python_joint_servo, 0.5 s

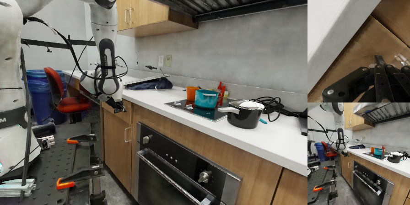R joints 34 45 19 -118 -134 141 22, 408 486 -101, 68 29 -68, -27 -76 -59, 0. Camera 214 -458 229, 37 89 -27, 93 -37 6
arm.servo_j([0.601, 0.790, 0.336, -2.051, -2.334, 2.454, 0.385])
arm.gripper.move(0.000)

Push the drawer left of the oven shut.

arm.servo_j([0.606, 0.805, 0.334, -2.014, -2.333, 2.423, 0.385])
